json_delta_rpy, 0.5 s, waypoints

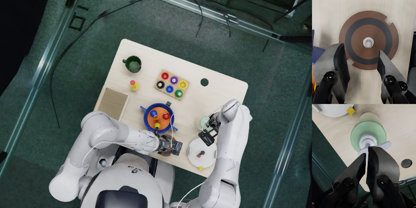R 426 -259 289, -23 13 -97, 50 87 -1, 0. L 253 -106 96, 4 -49 -87, -100 -4 -2, 36. Camera 334 -13 1535, 8 3 -100, 34 -94 0

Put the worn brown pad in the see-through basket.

{"right": {"position": {"x": 0.2, "y": 0.0, "z": 0.2}, "rotation": {"roll": 0.0, "pitch": 0.0, "yaw": -0.1}}, "left": {"position": {"x": -6.6, "y": -2.9, "z": -11.2}, "rotation": {"roll": 0.7, "pitch": 0.9, "yaw": -1.8}, "grip": 0.28}}
